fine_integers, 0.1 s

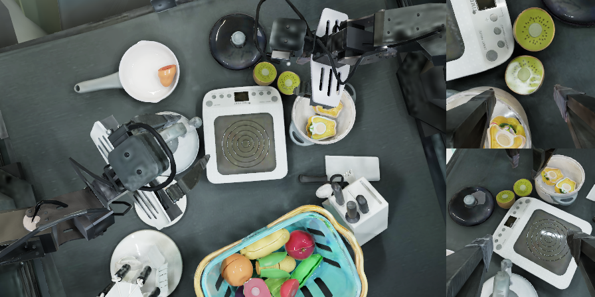R -21 -41 240, -26 80 -54, 95 31 0, 60. L -84 171 82, -7 -34 -94, -90 43 -9, 49. Camera 17 -2 788, -2 1 -100, 29 96 0
-2135,-4140,23985,-13031,-18088,-7206,6036,-8409,17127,8178,15192,-24427,3768,4860

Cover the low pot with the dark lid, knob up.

-2133,-4133,23955,-13044,-18084,-7194,6036,-11599,15119,8297,15327,-24431,3418,4751
